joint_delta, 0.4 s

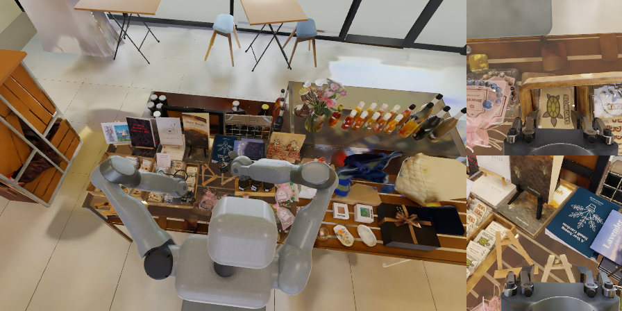R joints 52 71 -98 98 140 -19 30, 557 69 174, 44 32 -84, 58 -82 -1, 61. L joints 120 50 -45 -114 34 -8 26, 406 273 30, 19 -1 -98, 4 100 0, 51. Camera -127 -16 1395, 53 3 -85, 10 -99 3

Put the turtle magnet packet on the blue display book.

R503500502500499501503500 L447489512469488479512490
